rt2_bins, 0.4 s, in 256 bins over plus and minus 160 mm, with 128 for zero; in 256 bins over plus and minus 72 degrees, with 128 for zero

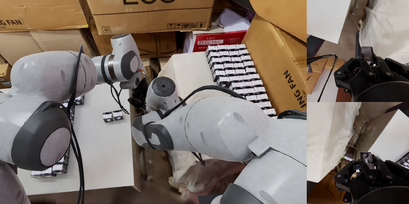R 415 -48 287, 15 8 -99, -48 88 0, 32. L 448 -30 288, -44 -24 -87, 48 -88 0, 32. Camera 71 -22 1136, 43 -4 -90, -8 -100 0

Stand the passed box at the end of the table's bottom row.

0 125 125 131 128 128 128 90 132 131 128 128 128 128 255
